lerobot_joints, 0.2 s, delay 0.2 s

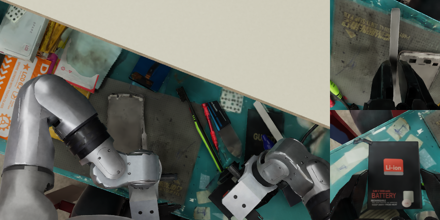R joints -51 -62 70 3 0 -35 73, 147 -141 45, -44 21 -87, 43 90 -1, 60. L joints -76 33 -102 -43 20 52 -72, 130 32 52, -1 1 -100, -38 93 2, 8. Camera 132 -7 891, 14 5 -99, 34 -94 0
{"right_j1.pos": -51.4, "right_j2.pos": -62.0, "right_j3.pos": 70.1, "right_j4.pos": 3.4, "right_j5.pos": 0.2, "right_j6.pos": -34.6, "right_j7.pos": 72.6, "right_grip.pos": 74, "left_j1.pos": -76.5, "left_j2.pos": 33.1, "left_j3.pos": -101.8, "left_j4.pos": -43.4, "left_j5.pos": 19.5, "left_j6.pos": 52.1, "left_j7.pos": -71.9, "left_grip.pos": 10}

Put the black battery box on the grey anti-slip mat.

{"right_j1.pos": -50.8, "right_j2.pos": -62.9, "right_j3.pos": 69.7, "right_j4.pos": 2.7, "right_j5.pos": 1.1, "right_j6.pos": -32.2, "right_j7.pos": 71.5, "right_grip.pos": 56, "left_j1.pos": -79.1, "left_j2.pos": 58.7, "left_j3.pos": -100.2, "left_j4.pos": -44.4, "left_j5.pos": 13.2, "left_j6.pos": 21.6, "left_j7.pos": -67.1, "left_grip.pos": 0}
